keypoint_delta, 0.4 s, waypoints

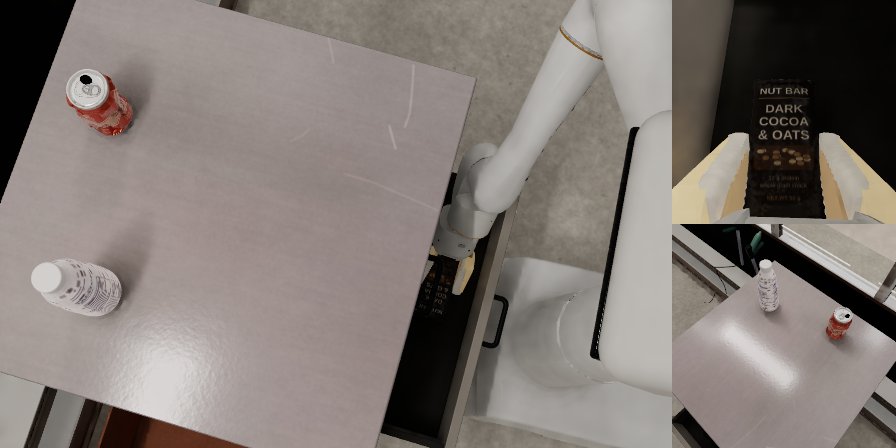R 195 1497 146, -21 74 -64, -95 -1 30, 57. Camera 1067, 0 99 17, 100 0 0

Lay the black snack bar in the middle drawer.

R500532492497497501512499493
